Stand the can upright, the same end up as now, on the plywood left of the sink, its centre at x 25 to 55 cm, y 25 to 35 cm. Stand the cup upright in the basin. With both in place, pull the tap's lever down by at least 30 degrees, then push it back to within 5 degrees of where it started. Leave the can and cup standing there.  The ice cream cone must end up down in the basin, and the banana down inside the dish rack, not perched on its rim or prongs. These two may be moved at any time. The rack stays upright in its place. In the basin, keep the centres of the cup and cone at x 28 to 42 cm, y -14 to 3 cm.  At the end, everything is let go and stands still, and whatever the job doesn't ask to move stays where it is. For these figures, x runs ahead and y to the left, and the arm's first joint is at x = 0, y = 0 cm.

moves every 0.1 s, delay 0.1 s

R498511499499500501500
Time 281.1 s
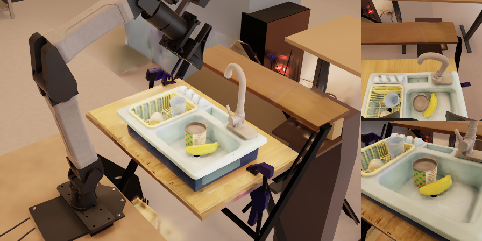C534 R503629512559569543559500419074

R495522497498500503500
R495548497495499507500
R496572498492499511500
R498590500490498515500
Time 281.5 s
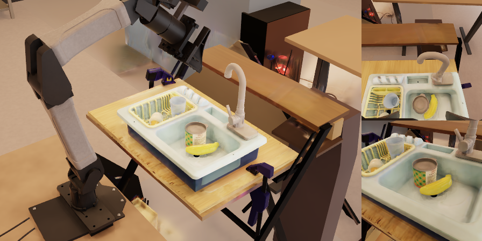C534 R504636512559568543559500419074

R497596500489498516500
R496591500489497515500
R497590500489497515500
R498577501490497514500
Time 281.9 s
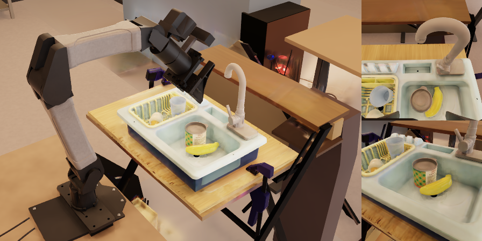C534 R505660514551577538559500420074

R498563501491497513500
R496541499494497509500
R494528497495497506500
R493523496496498506500
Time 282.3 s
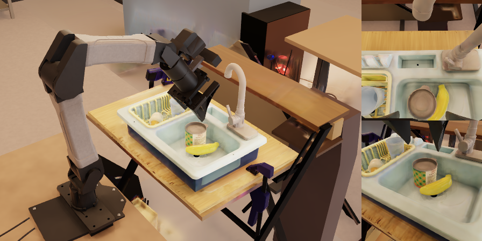C534 R506671515546582535560501420074

R493522496496498506500
R493522495496498506500
R493522495496498506500
R494519496496498505500
R496513497498499503500
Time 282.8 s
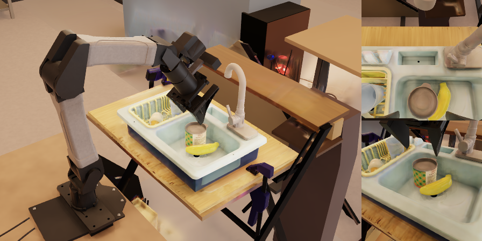C534 R505675514542584534561501421074

R498505498
hold
hold
hold
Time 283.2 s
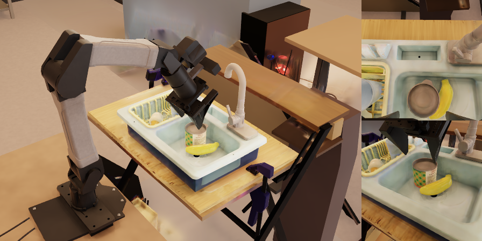C534 R504676514541585533562501421074

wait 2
R502509501
R503519502
R503525502
R504528502498500502500
R506526504498500502500
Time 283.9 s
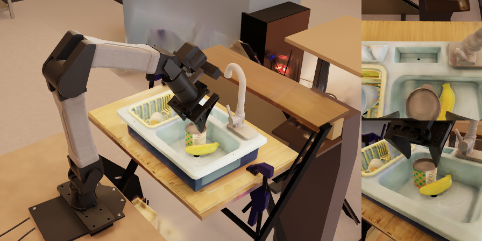C534 R506682515543584535562501421074

R508523505
R505515503
R502509501
R500504500
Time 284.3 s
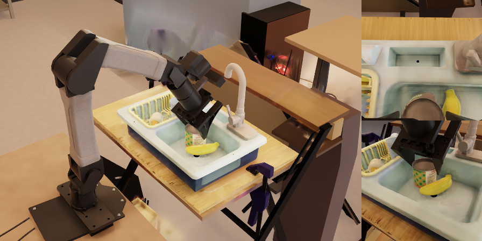C534 R508687517542584534562501421074

R500503500
R500503500
R500503500
R500503500
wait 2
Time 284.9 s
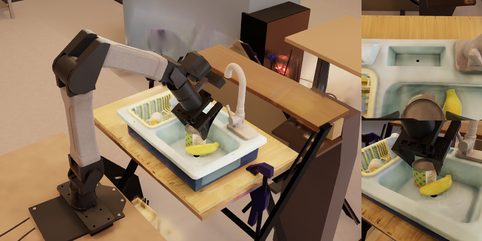C534 R508688517541585534562501421074

hold
hold
R500500500500500500460
R500499500500500500460
R500499500500500500460
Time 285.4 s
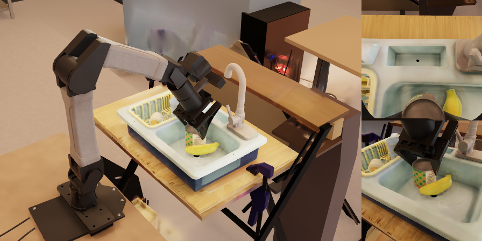C534 R508688517541585534562501421059

R500499500500500500460
R500499500500500500460
R500499500500500500460
R503490504
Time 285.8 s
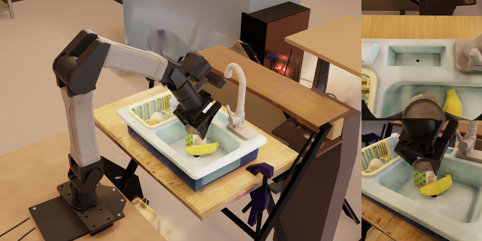C534 R508688517541585534562501421058

R506481508
R507459510
R510438512502501497490
R511418514504501495490
